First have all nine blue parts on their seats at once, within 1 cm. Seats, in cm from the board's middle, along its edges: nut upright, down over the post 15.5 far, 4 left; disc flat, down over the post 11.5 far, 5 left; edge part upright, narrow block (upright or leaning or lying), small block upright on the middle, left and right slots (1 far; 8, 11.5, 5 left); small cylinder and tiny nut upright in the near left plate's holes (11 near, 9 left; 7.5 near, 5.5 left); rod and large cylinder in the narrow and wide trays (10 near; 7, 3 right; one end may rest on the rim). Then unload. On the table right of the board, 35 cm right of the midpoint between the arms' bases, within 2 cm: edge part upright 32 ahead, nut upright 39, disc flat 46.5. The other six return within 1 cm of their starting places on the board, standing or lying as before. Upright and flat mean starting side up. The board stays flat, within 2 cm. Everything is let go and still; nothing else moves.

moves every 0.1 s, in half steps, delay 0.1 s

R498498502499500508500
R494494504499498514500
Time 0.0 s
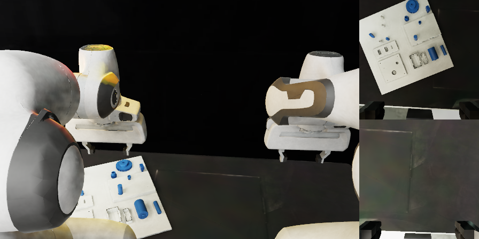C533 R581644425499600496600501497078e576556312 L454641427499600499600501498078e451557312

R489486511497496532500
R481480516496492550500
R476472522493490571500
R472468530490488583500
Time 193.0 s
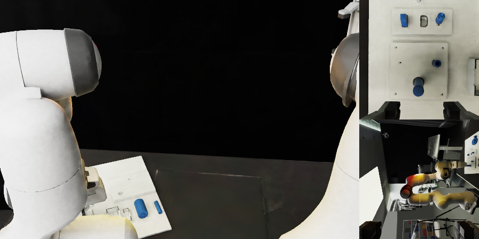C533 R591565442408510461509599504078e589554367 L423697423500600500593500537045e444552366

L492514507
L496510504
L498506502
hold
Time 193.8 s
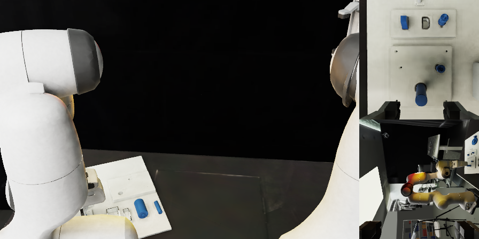C533 R591565442408510461509599504078e589554367 L422700424500600500593500536045e444554370

L502494498
L502494498
L502494498
L502494498
L502508498
L502520498
L504534498
L504548494
L501554492
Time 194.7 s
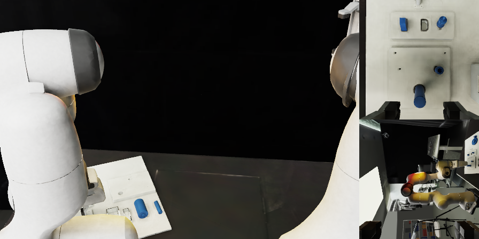C533 R591565442408510461509599504078e589554367 L422700424501600502593499536045e444554371

L499556492
L498550496
L496542500
L496532504
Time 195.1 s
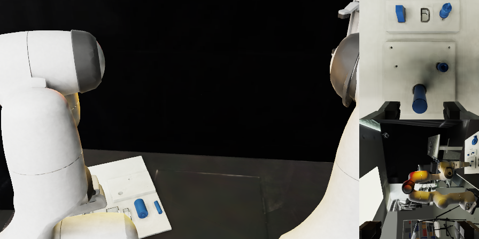C533 R591565442408510461509599504078e589554367 L423705423500600501593499536045e443556377

L496524506
L496520506
L496516506
L496516504
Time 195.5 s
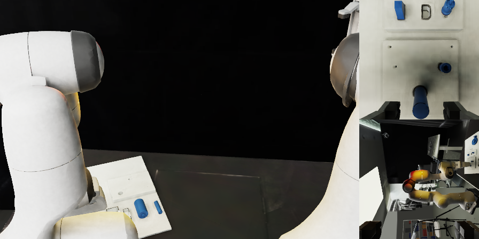C533 R591565442408510461509599504078e589554367 L422707423500600501593500536045e442557379

L498516504
L498516504
L498514504
L498510502
L500504502
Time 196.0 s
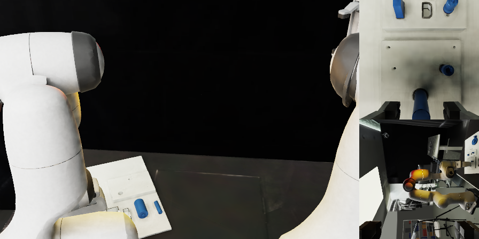C533 R591565442408510461509599504078e589554367 L422709423500600500593500536045e442558382

hold
L500496500
L500494498
L500494498
L500494498
L502494498
L502494498
L502494498
L502494498
L502494498500500498492
L502494498500500498492
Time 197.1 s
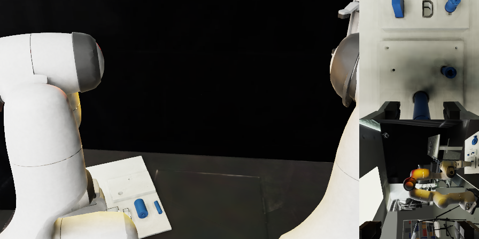C533 R591565442408510461509599504078e589554367 L422709424500600500593500536042e441559383

L502496498500500498484
L502496496500500500484
L502498496498500500484
L502498496498500500489
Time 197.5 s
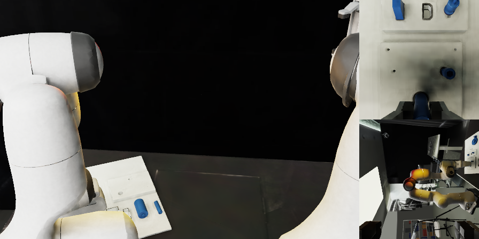C533 R591565442408510461509599504078e589554367 L422709424500600501593500536016e441559382

L502500496498500500493
L502500496498500500490
L504500498498500500494
L504500498498500500494
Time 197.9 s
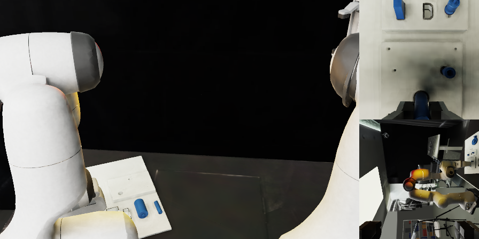C533 R591565442408510461509599504078e589554367 L422709424500600500593500536015e441559382

L504498496500500500494
L504496496
L504488496
L504482496
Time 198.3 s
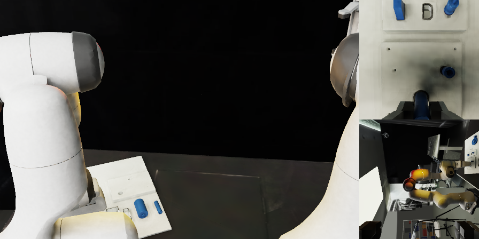C533 R591565442408510461509599504078e589554367 L422708424500600500593500536015e442558381

L504476496
L502472498
L502478500
L500484502
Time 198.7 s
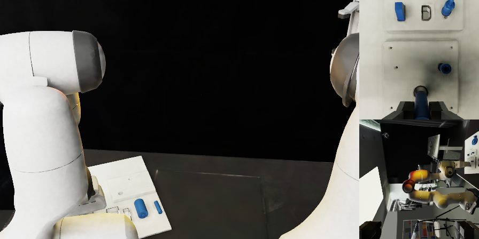C533 R591565442408510461509599504078e589554367 L422706423501600500594499535015e443557378

L500492504
L498496504
L498500506
L498500506
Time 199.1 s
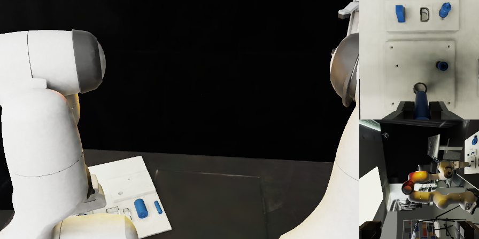C533 R591565442408510461509599504078e589554367 L422704423501600500594499535015e444555376

L498500506
L496500506
L496500506
L496500504
